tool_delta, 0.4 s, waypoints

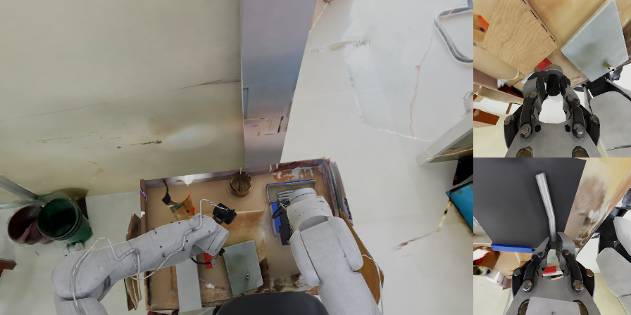R 195 1191 195, 1 99 -14, 25 -14 -96, 9. L -82 1173 158, 0 100 0, 84 0 -55, 25. Camera 1280, 0 93 38, 100 0 0

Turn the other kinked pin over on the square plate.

R498506487501499508497 L500500500500500500476
